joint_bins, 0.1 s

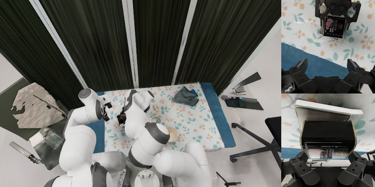R joints 94 46 -60 -123 99 103 -1, 368 204 76, -29 66 -69, -93 -37 3, 84. L joints 9 -36 5 -164 -6 131 32, 336 304 226, 9 -11 -99, -87 -50 -2, 85. Camera -116 24 1233, 53 3 -85, 3 -100 -2

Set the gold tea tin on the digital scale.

128 127 129 128 128 129 128 132 128 128 128 128 128 128 128 255
